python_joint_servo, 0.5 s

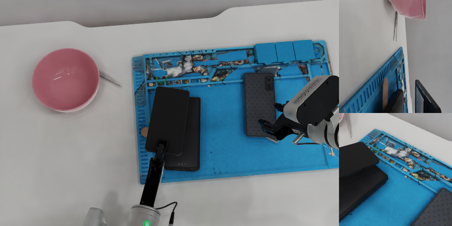R joints 43 61 13 93 38 -11 -133, 391 -223 108, 45 32 -83, 61 -79 3, 42. L joints -18 -125 -2 -57 75 66 -41, 357 11 92, 91 -32 -26, 24 -10 96, 9. Camera 162 19 939, 30 -4 -95, -12 -99 0
right.servo_j([0.744, 1.059, 0.232, 1.627, 0.660, -0.198, -2.329])
right.gripper.move(0.042)
left.servo_j([-0.313, -2.189, -0.029, -0.997, 1.310, 1.154, -0.719])
left.gripper.move(0.009)

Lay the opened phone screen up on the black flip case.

right.gripper.move(0.043)
left.servo_j([-0.299, -2.219, 0.005, -0.936, 1.332, 1.143, -0.781])
left.gripper.move(0.000)
